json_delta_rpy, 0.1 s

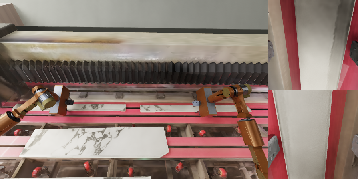R 777 -410 31, 46 0 -89, 89 0 46, 65. L 786 394 30, 46 1 -89, -89 -1 -46, 65. Base. Camera 254 -2 651, 74 -2 -67, -1 -100 1

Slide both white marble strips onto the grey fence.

{"right": {"position": {"x": -1.3, "y": 0.4, "z": 0.7}, "rotation": {"roll": -0.1, "pitch": -2.3, "yaw": 0.2}}, "left": {"position": {"x": -1.0, "y": 0.0, "z": 0.4}, "rotation": {"roll": -0.3, "pitch": -2.1, "yaw": 0.4}, "grip": 0.76}}
